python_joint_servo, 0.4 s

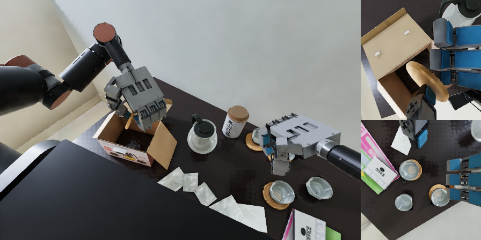R joints 24 97 -32 -96 32 43 99, 455 -155 176, -22 -35 -91, -96 -6 26, 62, tips -99 -56 142, -114 -133 143, -86 -148 140, -61 -167 137. L joints -141 -62 -61 72 -110 -110 -104, 396 330 204, 12 35 -93, 7 -94 -34, 0, tips -98 75 129, -83 89 115, -48 87 89, -24 101 77. Torso joints 505. Base. Head 24 52. Camera 124 25 682, 56 26 -79, 41 -91 0
right.servo_j([0.425, 1.697, -0.564, -1.672, 0.567, 0.752, 1.721])
right.gripper.move(0.062)
right.move_thumb(-0.099, -0.056, 0.142)
right.move_index(-0.114, -0.133, 0.143)
right.move_middle(-0.086, -0.148, 0.140)
right.move_ring(-0.061, -0.167, 0.137)
left.servo_j([-2.463, -1.080, -1.060, 1.249, -1.915, -1.918, -1.808])
left.gripper.move(0.000)
left.move_thumb(-0.098, 0.075, 0.129)
left.move_index(-0.083, 0.089, 0.115)
left.move_middle(-0.048, 0.087, 0.089)
left.move_ring(-0.024, 0.101, 0.077)
torso.move(0.505)
base.move(0.000, 0.000, 0.000)
head.move(0.418, 0.906)

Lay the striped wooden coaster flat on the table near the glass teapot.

right.servo_j([0.280, 1.662, -0.616, -1.823, 0.503, 1.367, 1.969])
right.gripper.move(0.031)
right.move_thumb(-0.099, -0.065, 0.136)
right.move_index(-0.095, -0.105, 0.132)
right.move_middle(-0.068, -0.120, 0.127)
right.move_ring(-0.044, -0.138, 0.125)
left.servo_j([-2.377, -1.276, -1.135, 1.223, -1.833, -1.746, -1.677])
base.move(0.000, 0.000, -0.001)
head.move(0.416, 0.907)
